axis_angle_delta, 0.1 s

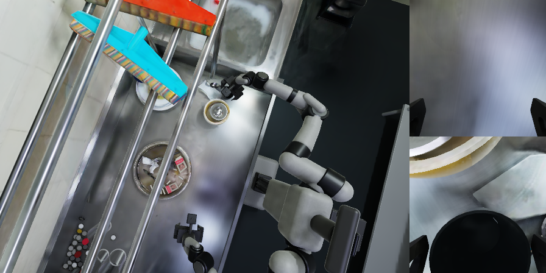R 396 -478 34, 28 32 -90, 86 -51 8, 88. L 381 268 122, 13 -13 -98, -98 -16 -10, 90. Camera 420 -110 1081, 2 -8 -100, -95 -31 0

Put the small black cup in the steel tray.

right position: 0.2 0.2 -0.1; rotation: 0.59 -0.80 -0.10 0.3; gripper: 5.5
left position: 0.2 0.2 0.2; rotation: -0.07 0.87 0.49 0.5; gripper: 9.0
